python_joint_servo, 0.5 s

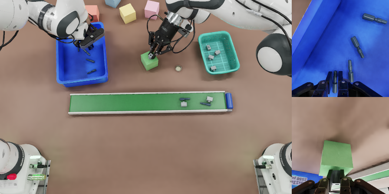R joints 28 49 7 -83 43 114 55, 466 -12 74, -50 51 -70, -72 -69 1, 15. L joints -13 32 -11 -116 9 147 109, 547 294 23, -1 1 -100, -65 76 1, 13. Camera -86 0 1038, 34 2 -94, 0 -100 -2
right.servo_j([0.486, 0.855, 0.125, -1.441, 0.753, 1.994, 0.968])
right.gripper.move(0.015)
left.servo_j([-0.234, 0.555, -0.187, -2.022, 0.165, 2.564, 1.910])
left.gripper.move(0.013)

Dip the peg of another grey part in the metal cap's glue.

right.servo_j([0.502, 0.765, 0.111, -1.515, 0.729, 2.010, 0.981])
right.gripper.move(0.001)
left.servo_j([-0.237, 0.558, -0.183, -2.027, 0.167, 2.579, 1.894])
left.gripper.move(0.014)
